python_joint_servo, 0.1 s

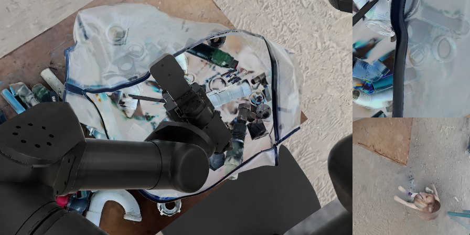R joints 23 -11 -31 -155 1 72 47, 366 -326 241, 78 24 -58, 28 -96 -2, 105. L joints -89 25 -142 -127 123 -47 63, 376 56 92, 56 -7 -82, 5 -99 12, 3. Camera 164 182 970, 17 -11 -98, -54 -84 0
right.servo_j([0.403, -0.199, -0.544, -2.704, 0.011, 1.254, 0.822])
right.gripper.move(0.105)
left.servo_j([-1.554, 0.432, -2.484, -2.208, 2.150, -0.827, 1.096])
left.gripper.move(0.003)

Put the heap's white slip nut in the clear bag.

left.servo_j([-1.580, 0.401, -2.501, -2.167, 2.107, -0.702, 1.044])
left.gripper.move(0.000)
